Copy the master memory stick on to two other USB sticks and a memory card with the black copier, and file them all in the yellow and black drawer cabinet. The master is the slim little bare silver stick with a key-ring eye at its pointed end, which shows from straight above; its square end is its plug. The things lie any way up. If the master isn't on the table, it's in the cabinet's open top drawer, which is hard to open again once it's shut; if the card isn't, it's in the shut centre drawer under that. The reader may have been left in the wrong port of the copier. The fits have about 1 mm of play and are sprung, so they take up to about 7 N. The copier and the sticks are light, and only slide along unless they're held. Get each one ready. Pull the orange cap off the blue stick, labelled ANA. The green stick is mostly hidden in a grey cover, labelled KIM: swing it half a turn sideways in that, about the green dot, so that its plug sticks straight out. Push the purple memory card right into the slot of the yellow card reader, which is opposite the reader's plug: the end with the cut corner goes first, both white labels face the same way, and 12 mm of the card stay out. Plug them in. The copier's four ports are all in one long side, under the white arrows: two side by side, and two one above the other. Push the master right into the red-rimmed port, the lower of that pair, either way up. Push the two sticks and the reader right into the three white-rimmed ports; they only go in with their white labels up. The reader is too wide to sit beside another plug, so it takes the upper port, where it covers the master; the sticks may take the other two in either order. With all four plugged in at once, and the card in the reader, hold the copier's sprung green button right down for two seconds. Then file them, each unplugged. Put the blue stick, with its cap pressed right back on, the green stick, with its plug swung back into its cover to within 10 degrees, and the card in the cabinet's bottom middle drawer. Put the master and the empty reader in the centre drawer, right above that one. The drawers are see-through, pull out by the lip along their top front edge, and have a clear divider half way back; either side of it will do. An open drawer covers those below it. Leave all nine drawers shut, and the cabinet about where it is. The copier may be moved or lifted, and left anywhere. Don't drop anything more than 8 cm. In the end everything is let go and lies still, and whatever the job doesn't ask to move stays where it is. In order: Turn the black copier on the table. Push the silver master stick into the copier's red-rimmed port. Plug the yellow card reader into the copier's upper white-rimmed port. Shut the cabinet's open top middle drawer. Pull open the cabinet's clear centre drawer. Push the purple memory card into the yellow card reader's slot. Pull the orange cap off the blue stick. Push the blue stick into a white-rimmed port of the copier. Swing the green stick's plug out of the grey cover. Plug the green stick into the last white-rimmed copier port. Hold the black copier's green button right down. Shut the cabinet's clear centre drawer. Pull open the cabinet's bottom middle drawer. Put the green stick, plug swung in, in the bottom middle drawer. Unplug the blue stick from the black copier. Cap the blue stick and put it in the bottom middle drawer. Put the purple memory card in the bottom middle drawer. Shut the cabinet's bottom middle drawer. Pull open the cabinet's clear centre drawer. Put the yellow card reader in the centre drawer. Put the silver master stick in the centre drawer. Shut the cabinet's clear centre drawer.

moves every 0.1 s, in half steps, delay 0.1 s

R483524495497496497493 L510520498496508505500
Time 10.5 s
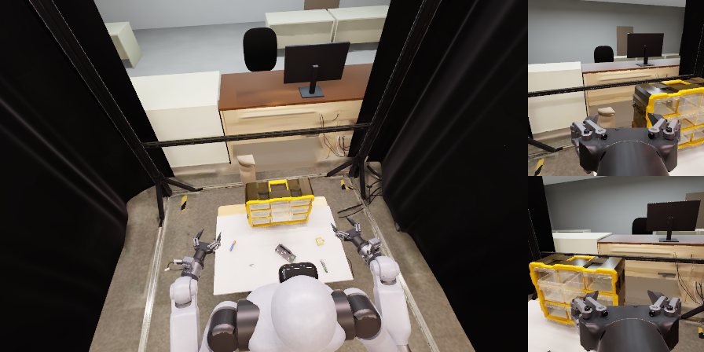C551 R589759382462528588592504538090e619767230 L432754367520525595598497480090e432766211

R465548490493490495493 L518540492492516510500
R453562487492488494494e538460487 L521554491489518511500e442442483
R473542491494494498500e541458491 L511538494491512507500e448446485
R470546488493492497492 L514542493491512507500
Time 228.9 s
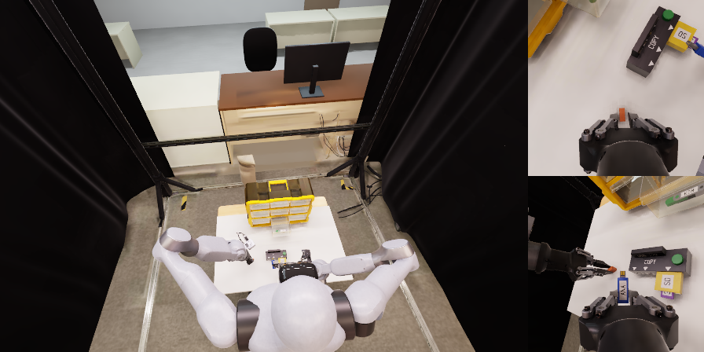C551 R506827346428564526569567526019e639732325 L475846360522597513558498418019e408703325

L501506503e517490516
L497504501499500502482
L496502500499500502482
L497500501502500501489
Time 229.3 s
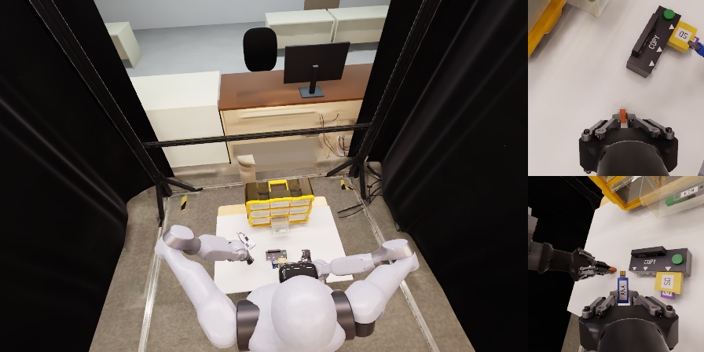C551 R506827346428564526569567526019e639732325 L476847360522597512558497418009e410702327

L497500503502500501492
L498500499500500500492
L500500500500500500492
hold
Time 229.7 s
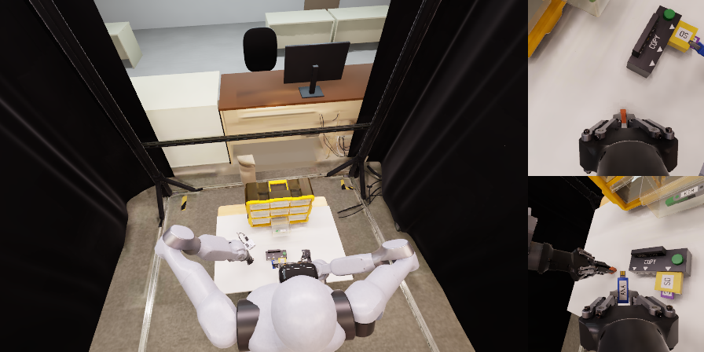C551 R506827346428564526569567526019e639732325 L476847360522597513558498418009e409702327

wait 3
L506474500500494496492
L510446502498490490492
L524448506497482481492
L534466507497474475492
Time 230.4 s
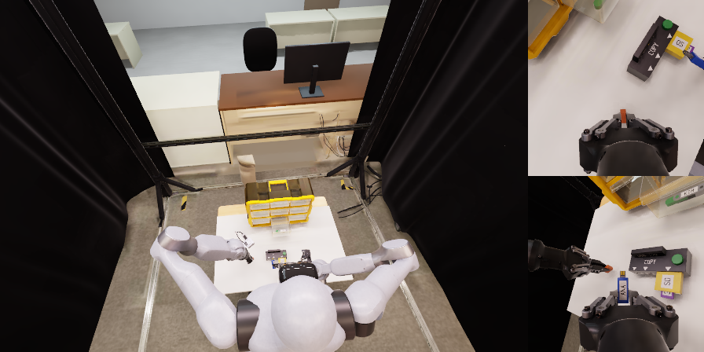C551 R506827346428564526569567526019e639732325 L477840361527595514564493423009e406700323

L535480504496470474492
L536482502496470472492
L537480505496470472492
L536480502494470472492
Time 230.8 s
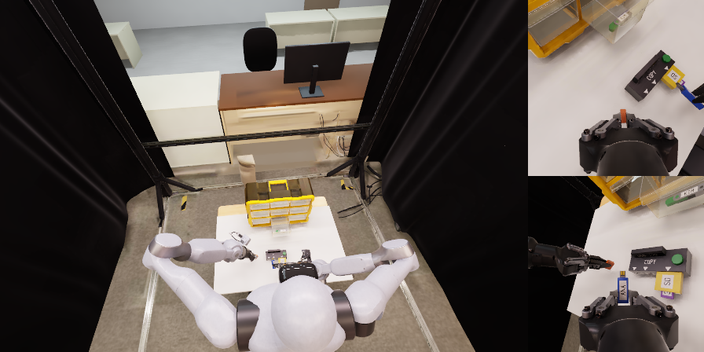C551 R506827346428564526569567526019e639732325 L484836362541589519576478439009e400703317

L540478503496472472492
L535480504496472472492
L536480502496470472492
L533482503496470474492
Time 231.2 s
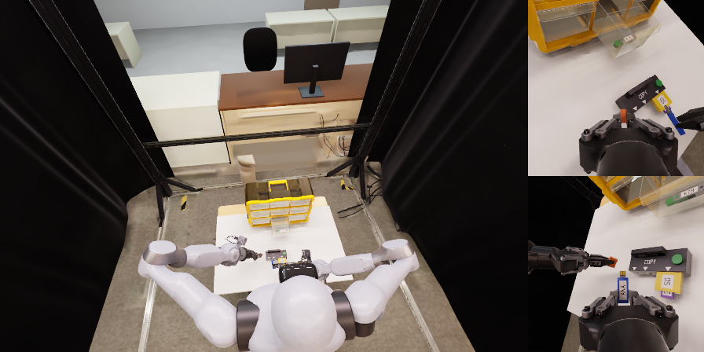C551 R506827346428564526569567526019e639732325 L490832363552582526581463455009e396707312

L537482500494472474492
L535480504494472472492e484538470
L535480504496470472492e485540468
L536480502496470472492
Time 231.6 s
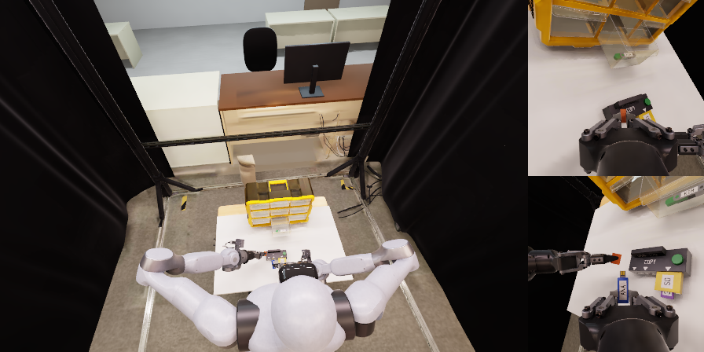C551 R506827346428564526569567526019e639732325 L496829364560572535580446474010e393712307

L537480500494472472492
L530482500496474474492
L522488500498482484492
L519492491498488488492
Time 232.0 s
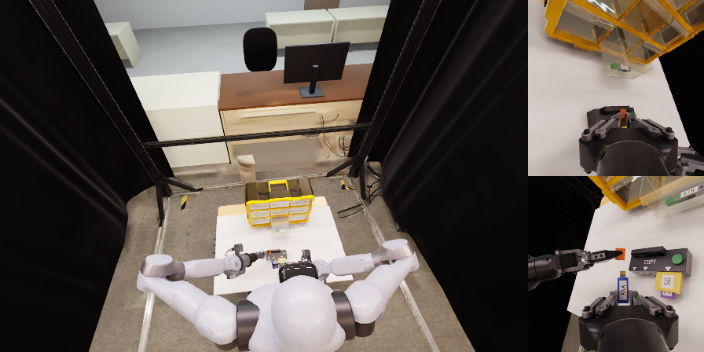C551 R506827346428564526569567526019e639732325 L502825365564562546572432491010e392719303

L516492492498490488492
L519494486498490490492
L511496494499492493492
L509498489
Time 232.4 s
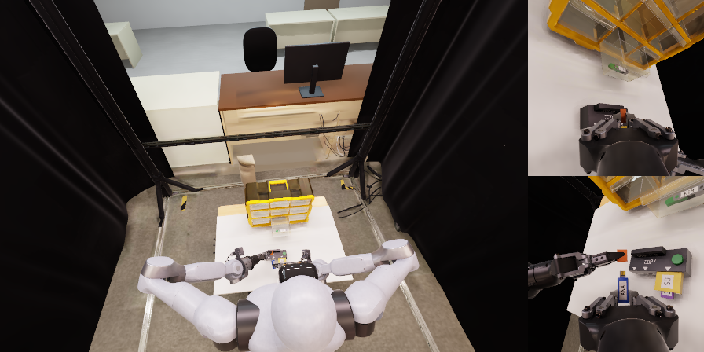C551 R506827346428564526569567526019e639732325 L505824363564558550568427497010e392721302

L505500489
L504502484
L504504486
L501502492
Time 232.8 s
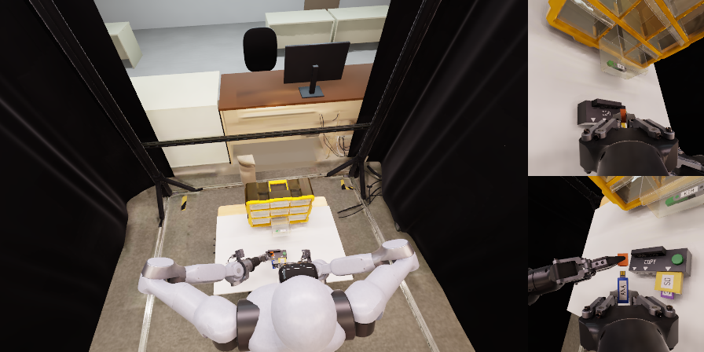C551 R506827346428564526569567526019e639732325 L506824361565558550568427497010e392722302

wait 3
R501500503
R502500505
R501498509
R500496511
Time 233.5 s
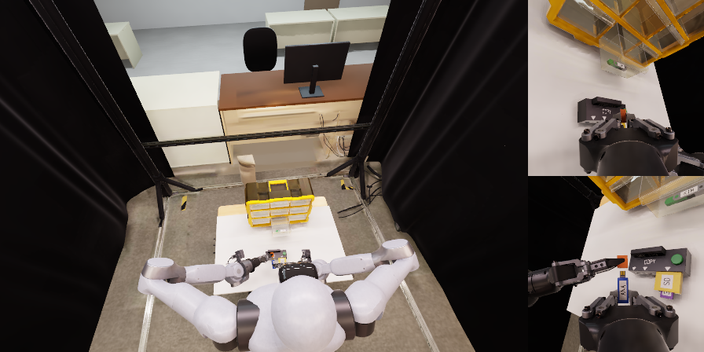C551 R506827346428564526569567526019e638732325 L506824361565558550568427497010e392722302

R499496513
R498496510
R497496512
R499496513
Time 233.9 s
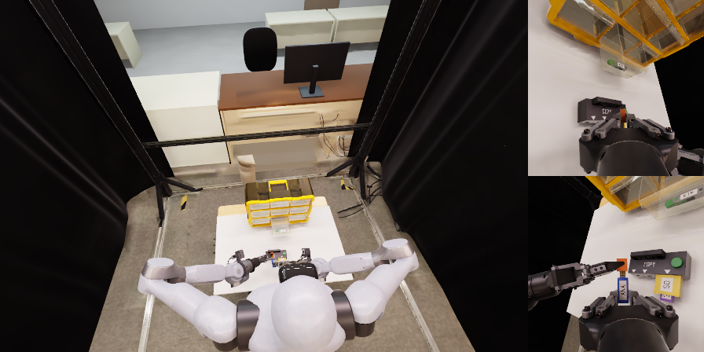C551 R506827348428564526569567526019e638732325 L506824361564558550568427497010e392722302

R499496513
R500496511
R500496511
R500496511
R500496511
R501498509
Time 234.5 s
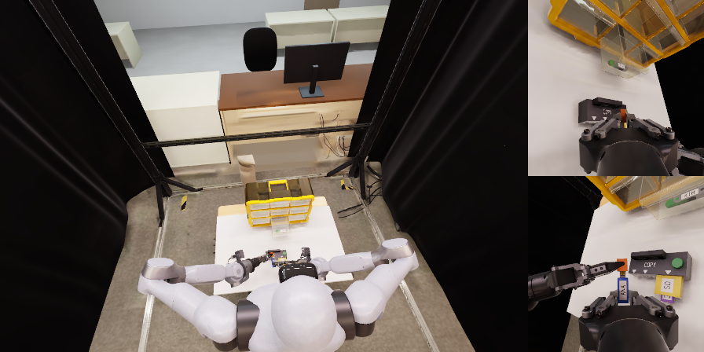C551 R506827348428564526569567526019e638732325 L505824361564558550568427497010e392722302

R500498504
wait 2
R500500504
R498498510
R498498514
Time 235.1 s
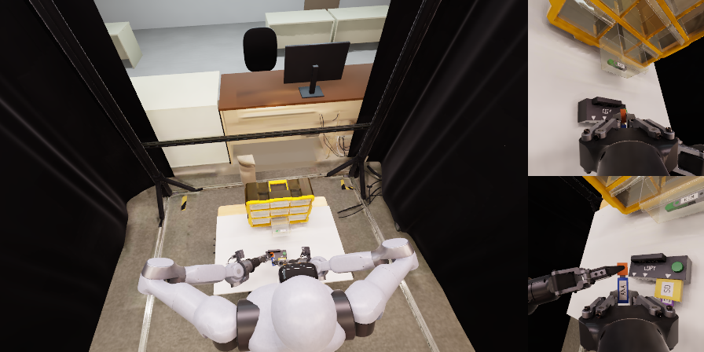C551 R505826350428564526569567526019e638732326 L506824361565558550568427497010e392722302

R498498516
R498498510
R501498509
R501498509
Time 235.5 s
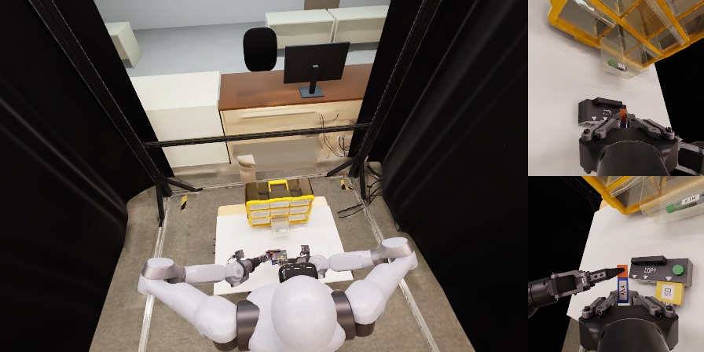C551 R505826351428564525569567526019e638731326 L505824361564558551568427497010e392722302

R501498509
R501498509
R501498509
R501498509
R500498506
R500498506
R501498507
R501498507
R500498506
R500498506
R500498506 L503500499500502500520
R500498506 L502500501500502500520
L500498506500500500516
R500504485 L491498516502498501505
R500504485 L474480500504500502500
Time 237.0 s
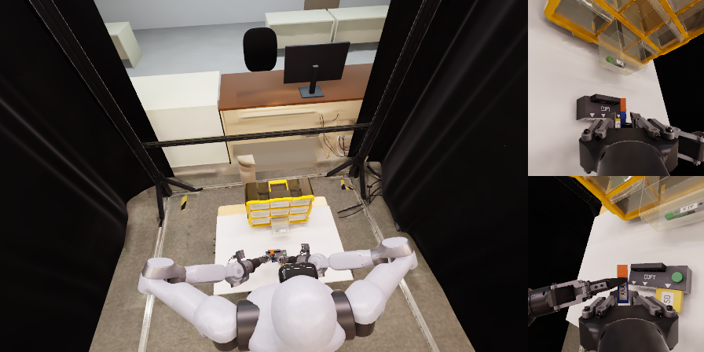C551 R505826353428564527569567526019e638731326 L507824359566558549567426497028e391721300

R498502488 L458462482507504505500
R499502493 L463468485505502504500
R505498513504486491490 L484474502509510504500
R509492532509472484490 L495474513517520507500
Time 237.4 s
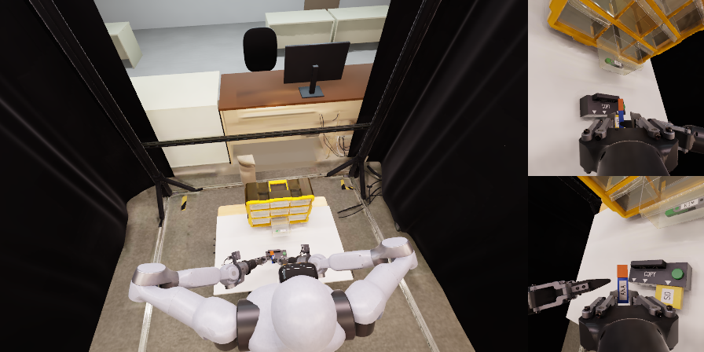C551 R505826351428566523570566529019e637730327 L503819355568557546568428490028e388716295

R512484559513470484490 L493476523522524509500
R512486559513470484490 L496478526523526512500
R512486559516470483490 L495480528521526511500
R513486557514470482490 L499478530522528509500e500492500
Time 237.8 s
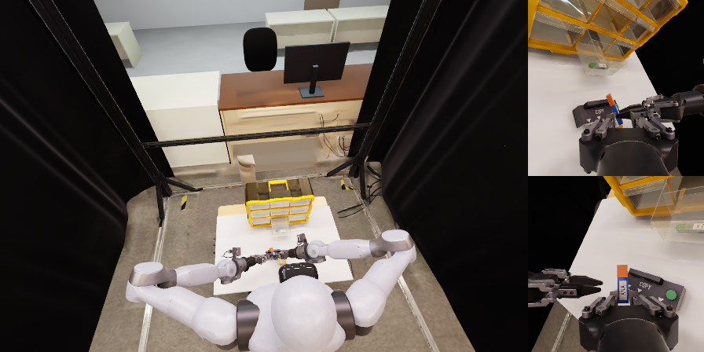C551 R507824359432572513568555548019e635724332 L504814357572556541568434468028e388714295

R514486556513470484490e481476525 L498484532523528512500e501496503
R513486557513470484490e478476526 L497484533524526510500
R512486559513470484490 L500490530522526509500
R510484560513470484490 L500496532522526509500
